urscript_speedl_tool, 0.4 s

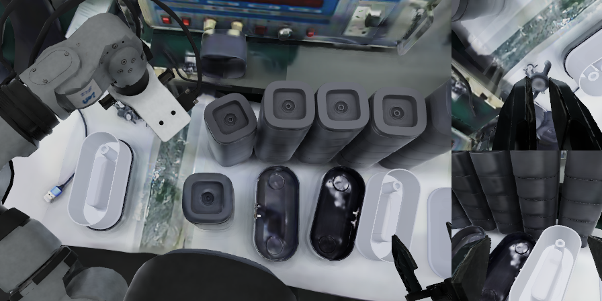R 289 530 10, -23 28 93, 97 6 22, 80. L -116 516 201, 5 100 -3, -73 2 -68, 14. Camera 708, 0 97 25, 100 0 0

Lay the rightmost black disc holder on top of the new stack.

speedl(in_tool([0.000, 0.000, 0.000, 0.00, 0.00, 0.00]), a=5) # right
rq_move(0) # right
speedl(in_tool([0.218, 0.036, -0.029, 0.03, 0.00, -0.11]), a=5) # left
rq_move(227) # left
